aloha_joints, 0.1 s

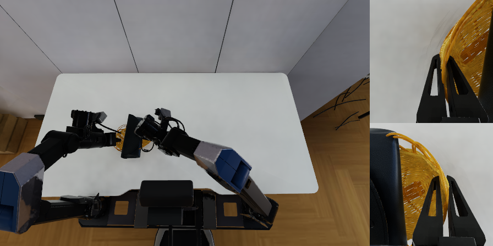R joints 60 128 -100 28 -13 65, 288 93 64, 48 35 -81, -5 -90 -42, 10. L joints -7 88 -48 27 -22 -12, 250 237 64, 29 -41 -86, -6 -91 42, 8. Camera 17 -30 790, 40 -1 -92, 1 -100 1
[-0.125, 1.543, -0.834, 0.475, -0.376, -0.213, 0.08, 1.042, 2.233, -1.748, 0.483, -0.219, 1.140, 0.10]

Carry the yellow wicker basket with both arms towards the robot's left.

[-0.115, 1.571, -0.740, 0.360, -0.381, -0.207, 0.03, 1.048, 2.250, -1.660, 0.374, -0.218, 1.141, 0.05]
